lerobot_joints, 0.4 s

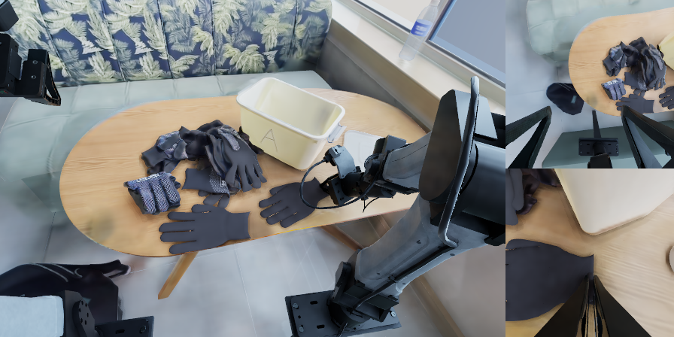R joints -30 89 31 -6 -33 -47, 297 -298 18, 59 28 -75, 42 -91 -1, 9. L joints 13 76 99 -84 5 11, 270 277 319, 49 2 -87, 1 -100 -2, 98. Camera -92 5 544, 66 -16 -74, -15 -99 8
{"right_j1.pos": -30.0, "right_j2.pos": 89.1, "right_j3.pos": 31.0, "right_j4.pos": -5.8, "right_j5.pos": -32.6, "right_j6.pos": -46.7, "right_grip.pos": 9, "left_j1.pos": 13.0, "left_j2.pos": 76.2, "left_j3.pos": 99.1, "left_j4.pos": -84.3, "left_j5.pos": 5.0, "left_j6.pos": 11.2, "left_grip.pos": 100}

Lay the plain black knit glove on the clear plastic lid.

{"right_j1.pos": -41.1, "right_j2.pos": 80.6, "right_j3.pos": 38.5, "right_j4.pos": -29.9, "right_j5.pos": -35.0, "right_j6.pos": -58.8, "right_grip.pos": 3, "left_j1.pos": 13.0, "left_j2.pos": 76.2, "left_j3.pos": 99.1, "left_j4.pos": -84.3, "left_j5.pos": 5.0, "left_j6.pos": 11.2, "left_grip.pos": 100}
